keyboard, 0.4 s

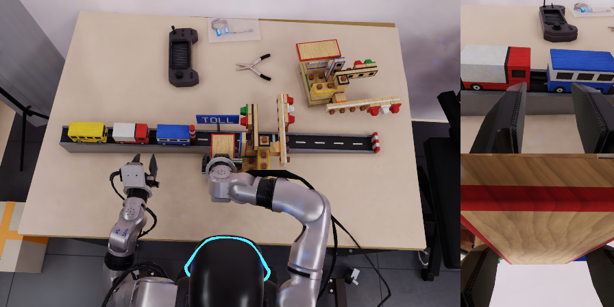R -20 830 298, 1 76 65, -100 0 1, 63. L -224 840 296, 3 26 97, 100 0 -3, 35. Camera 985, 0 94 34, 100 0 0

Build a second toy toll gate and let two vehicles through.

R> f5 x41
